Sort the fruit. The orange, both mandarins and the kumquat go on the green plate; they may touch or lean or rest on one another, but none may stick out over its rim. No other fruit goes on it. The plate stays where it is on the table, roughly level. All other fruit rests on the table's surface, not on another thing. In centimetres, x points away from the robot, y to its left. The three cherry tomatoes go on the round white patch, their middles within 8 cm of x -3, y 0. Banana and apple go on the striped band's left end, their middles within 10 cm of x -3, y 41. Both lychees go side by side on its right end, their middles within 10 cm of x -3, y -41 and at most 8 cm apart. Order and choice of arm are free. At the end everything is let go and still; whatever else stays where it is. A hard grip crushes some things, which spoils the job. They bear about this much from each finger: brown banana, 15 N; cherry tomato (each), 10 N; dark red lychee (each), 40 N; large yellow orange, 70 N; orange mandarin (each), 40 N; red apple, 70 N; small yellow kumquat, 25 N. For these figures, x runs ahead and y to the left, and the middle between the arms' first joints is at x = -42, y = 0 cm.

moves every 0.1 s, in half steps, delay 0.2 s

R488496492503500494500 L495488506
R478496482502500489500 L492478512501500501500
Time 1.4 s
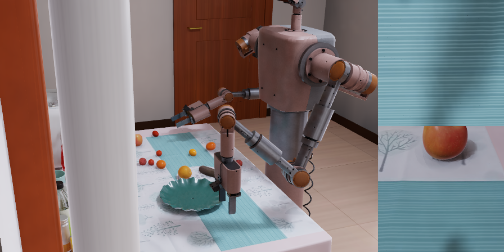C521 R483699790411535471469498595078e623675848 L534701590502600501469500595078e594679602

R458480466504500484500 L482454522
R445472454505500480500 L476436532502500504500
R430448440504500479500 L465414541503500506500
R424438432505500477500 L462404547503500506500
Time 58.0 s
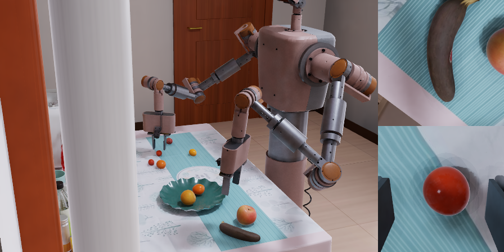C521 R468716744499600499402499519043e513670807 L536683587490599505546500589078e605656561

R502528504501502499495
R501514501500500500495
R501506501500500500495
R500502500500500500495
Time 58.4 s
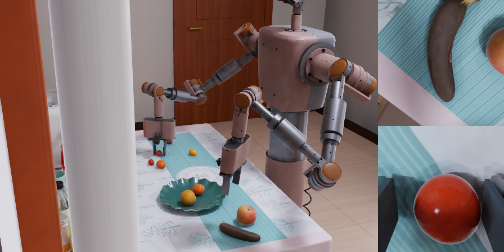C521 R468722745500600500402500520038e515672808 L536683587490599505546500589078e605656561

R500500500500500500495
R500500500500500500495
R500502500500500500495
R500502500500500500495
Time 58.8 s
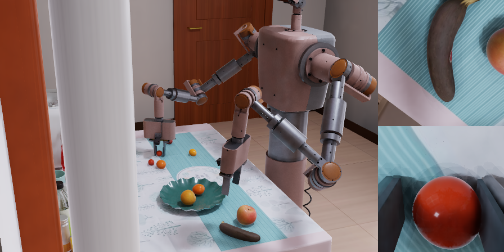C521 R468723745500600500402500520032e515672808 L536683587490599505546500589078e605656561

R500502500500500500495
R500500500500500500495
R500500500500500500495
R500484500500500500495
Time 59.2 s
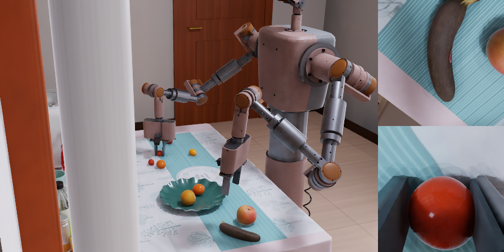C521 R468723745500600500402500520025e515672808 L536683587490599505546500589078e605656561

R500466500
R500448500
R499436499
R499458499
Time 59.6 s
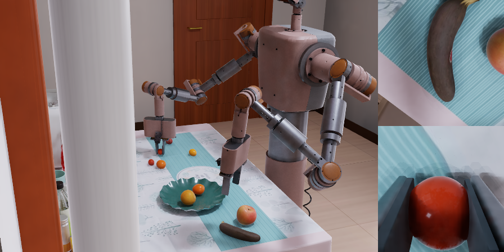C521 R469719746500600501402500520022e514671808 L536683587490599505546500589078e605656561

R497486500
hold
hold
hold
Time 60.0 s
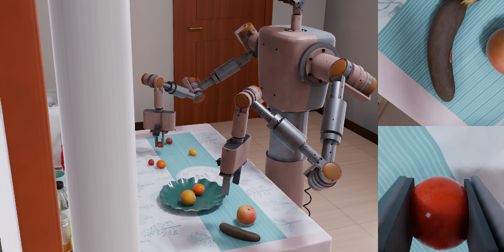C521 R468712745499600500402499520022e512669807 L536683587490599505546500589078e605656561

R508486491
R515470484
R542468455
R565468427
R585478407
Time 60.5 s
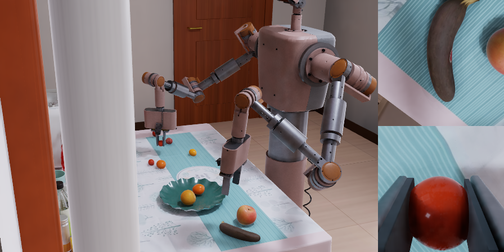C521 R471709744500600501402500521022e512669805 L536683587490599505546500589078e605656561

R593486398
R595496395
R594502399
R587510409
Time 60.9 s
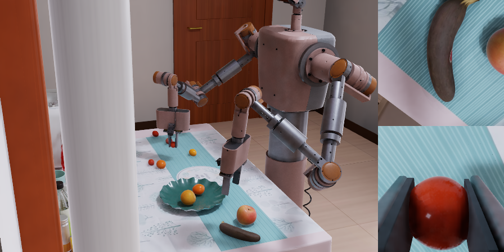C521 R487705725500600500402500522022e516669791 L536683587490599505546500589078e605656561

R581514417
R567526428
R560534436
R545544455
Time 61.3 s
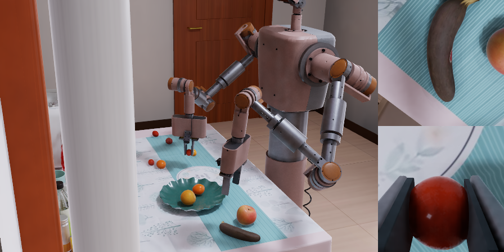C521 R504707707500600500402500521022e524671778 L536683587490599505546500589078e605656561

R533550468
R519550482e500504506
R510546493e491502513
R501534501
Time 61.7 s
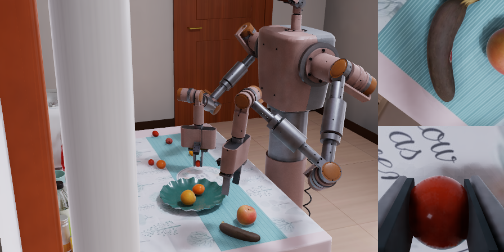C521 R512716698500600499402500520022e530672772 L536683587490599505546500589078e605656561

R499524501
R500514500
R500508500
R500504500500500500519e482492508
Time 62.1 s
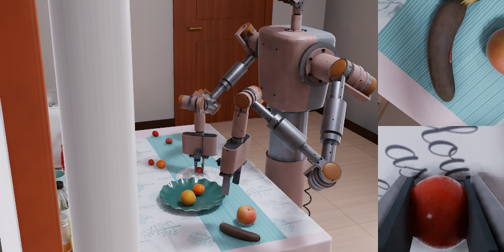C521 R513721697500600499402500520022e529673774 L536683587490599505546500589078e605656561

R500502500500500500519e479490508
R499502501500498500506
R499500501
hold
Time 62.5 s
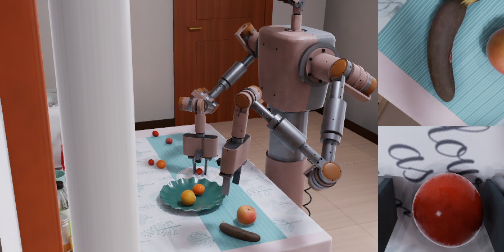C521 R513723698500600499402500520040e527672775 L536683587490599505546500589078e605656561

hold
hold
R500482500
R500464500
R498436517494496500500
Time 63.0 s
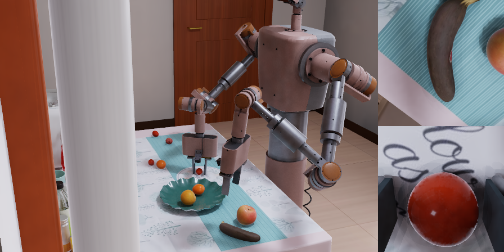C521 R513723698500600500402500520040e527672775 L536683587490599505546500589078e605656561

R494414536489492500500
R486426577479484499506
R478446608472478498506e472528641
R475474632466476498500e492538679
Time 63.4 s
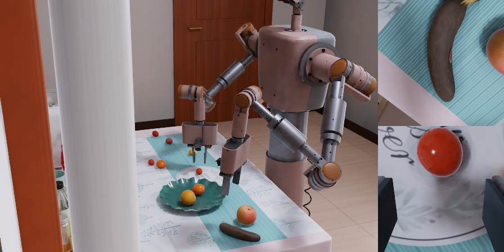C521 R513709703501600494401502514042e524672782 L536683587490599505546500589078e605656561

R476488634463472498500
R479500637463474498500
R478502635462474497500
R481506617465476497500
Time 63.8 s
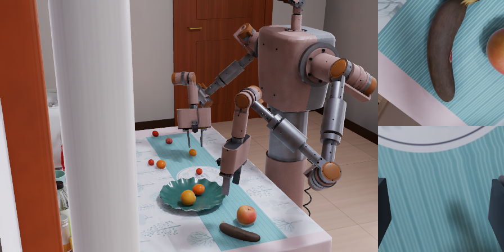C521 R509704728506595470400504492046e524678814 L536683587490599505546500589078e605656561

R484506600469480495500
R490508567474484495500
R492510547479488496500
R497508524490494499500
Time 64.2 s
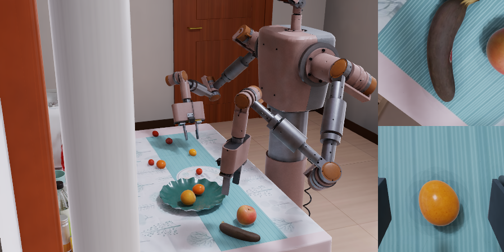C521 R505704749515585450404501472046e535678845 L536683587490599505546500589078e605656561

R500504508
hold
hold
hold
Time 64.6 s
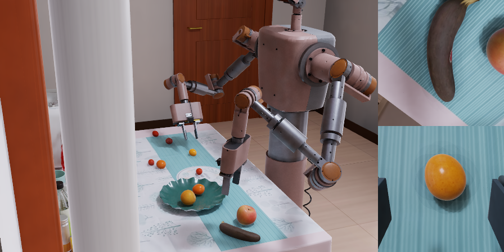C521 R505706754519581445405500468046e539678852 L536683587490599505546500589078e605656561

R505508480507500501500
R510518463513500504500
R513538457516498507500
R510556463519498506500
R508558477513498504500
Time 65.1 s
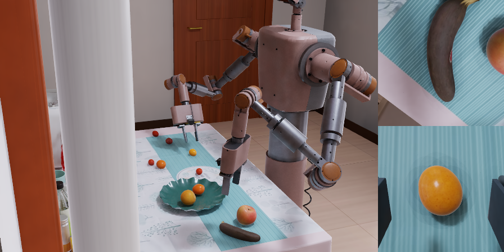C521 R506710748516586451405500469046e537679847 L536683587490599505546500589078e605656561

R505552491
R503538500500500500495
R501530501500500500495
R501516501500500500493
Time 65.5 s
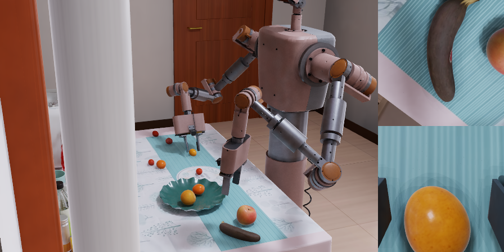C521 R507718744515588455405499468045e537681842 L536683587490599505546500589078e605656561

R501506501500500500493
R500502500500500500493
R500502500500500500493
R500500500500500500493
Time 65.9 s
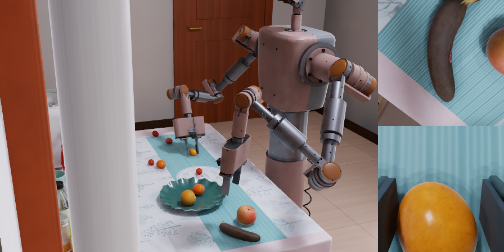C521 R507721744515588455405499468036e538681843 L536683587490599505546500589078e605656561

R500502500500500500493
R500502500500500500493
R500502500500500500495
R500482500
